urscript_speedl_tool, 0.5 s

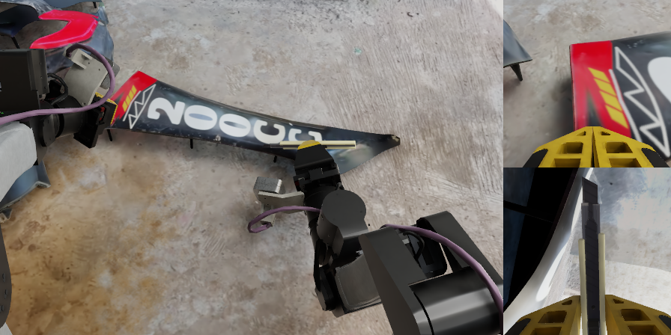R 153 763 387, -13 17 98, -30 -94 13, 15. L -177 774 462, 45 67 60, 83 -5 -56, 0. Camera 856, 7 91 42, 100 -8 0

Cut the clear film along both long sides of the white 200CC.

speedl(in_tool([-0.025, -0.012, -0.006, 0.00, -0.01, -0.01]), a=5) # right
rq_move(255) # right
speedl(in_tool([0.000, 0.000, 0.000, 0.00, 0.00, 0.00]), a=5) # left
rq_move(255) # left
